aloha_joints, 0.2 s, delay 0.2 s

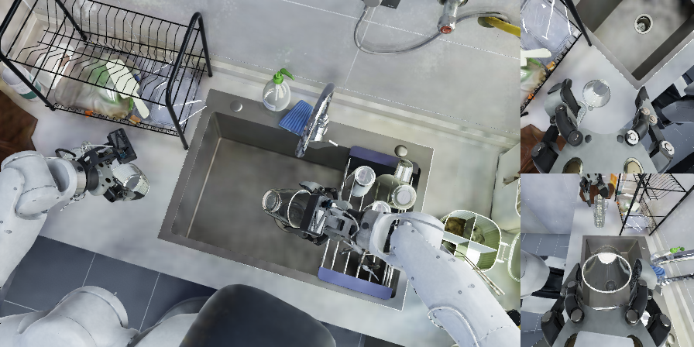R joints 47 -63 -53 -103 -6 -35 -23, 375 47 283, -10 91 -41, 98 16 12, 87. L joints 134 -44 -149 -128 12 -34 -69, 280 413 174, 50 -30 -81, -53 -85 -1, 101. Camera 185 19 1173, 23 13 -96, 49 -87 0
[2.343, -0.767, -2.604, -2.228, 0.202, -0.588, -1.202, 0.84, 0.829, -1.097, -0.924, -1.793, -0.111, -0.608, -0.395, 0.72]

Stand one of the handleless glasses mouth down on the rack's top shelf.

[2.343, -0.767, -2.604, -2.228, 0.202, -0.588, -1.202, 0.85, 0.790, -1.118, -0.880, -1.764, -0.135, -0.605, -0.440, 0.39]
